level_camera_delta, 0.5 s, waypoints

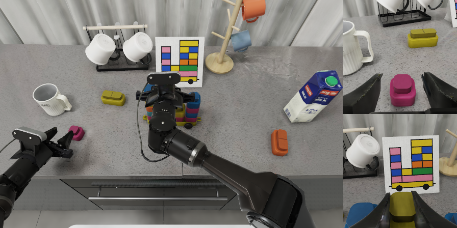R -8 492 427, 4 33 94, 100 0 -4, 25. L -338 612 326, 24 34 91, 97 0 -25, 45. Camera 697, 1 84 55, 100 -1 0

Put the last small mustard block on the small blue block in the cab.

R499504499499500501475 L500500500500500500499
